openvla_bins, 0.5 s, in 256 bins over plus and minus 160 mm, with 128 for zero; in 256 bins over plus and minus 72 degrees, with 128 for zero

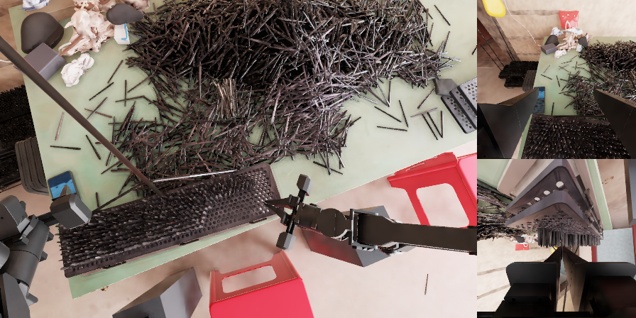R 79 117 708, -85 -22 48, -36 90 -23, 1. L -386 79 537, -26 -58 77, 94 -34 7, 86. Camera 844, 0 -25 -97

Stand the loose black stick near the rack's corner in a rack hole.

128 130 135 128 128 128 0 128 128 128 128 128 128 255
